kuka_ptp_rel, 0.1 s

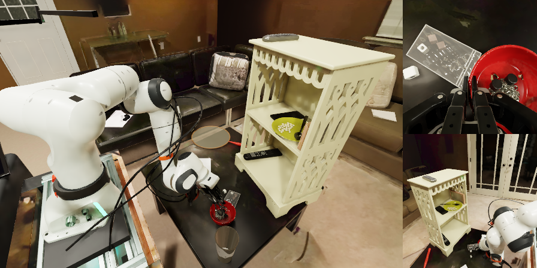R joints 42 94 -21 -106 30 205 45, 489 -23 36, 39 -36 -85, -51 -85 13, 8. Camera 101 -499 915, 40 70 -59, 86 -51 -2

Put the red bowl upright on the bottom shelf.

PTP_REL {A1 -0.07, A2 -0.81, A3 0.06, A4 -0.92, A5 -0.19, A6 0.20, A7 -0.12}
GRIP(0.2)
